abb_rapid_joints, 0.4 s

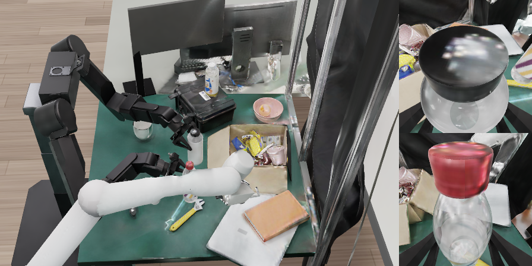R joints -24 41 44 -112 -31 -61 37, 493 -301 217, 91 -23 -35, -25 -97 0, 59. L joints 32 4 -38 87 16 3 -52, 526 -105 207, 69 -54 -48, -62 -78 0, 66. Camera 484 -1545 1769, 3 69 -72, 100 -4 0
T_ROB_R: MoveAbsJ [-23.7,41.4,43.6,-112.0,-31.0,-61.1,37.5], vmax, fine, tool0;
T_ROB_R: g_MoveTo 59.0;
T_ROB_L: MoveAbsJ [31.7,3.5,-38.1,86.7,16.4,3.1,-51.8], vmax, fine, tool0;
T_ROB_L: g_MoveTo 65.9;

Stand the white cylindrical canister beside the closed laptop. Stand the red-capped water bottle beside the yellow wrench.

T_ROB_R: MoveAbsJ [-23.6,41.6,39.1,-106.1,-33.7,-62.6,35.1], vmax, fine, tool0;
T_ROB_R: g_MoveTo 29.8;
T_ROB_L: MoveAbsJ [38.5,6.2,-42.1,74.5,21.8,0.1,-44.0], vmax, fine, tool0;
T_ROB_L: g_MoveTo 30.1;
